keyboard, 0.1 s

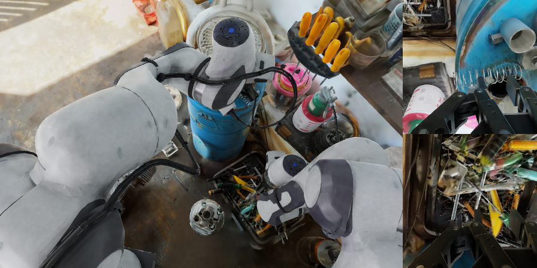R 244 1064 200, -3 100 4, -73 0 -69, 39. L 120 708 427, 20 96 19, -56 -5 83, 31. Camera 1286, -1 93 37, 100 1 0

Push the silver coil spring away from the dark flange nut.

R> x1 L> a2 r7 s1
